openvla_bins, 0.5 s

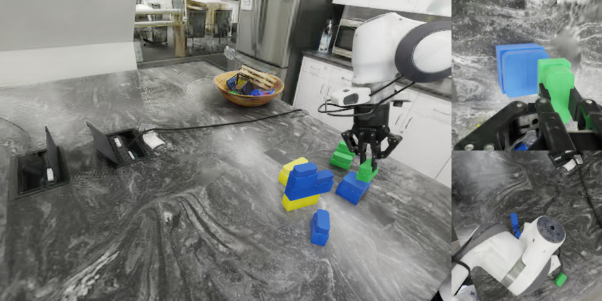R 375 38 642, 16 92 35, 62 18 -76, 23. Camera 497, 5 -82 -57

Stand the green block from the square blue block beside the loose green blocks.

128 128 128 128 128 128 0
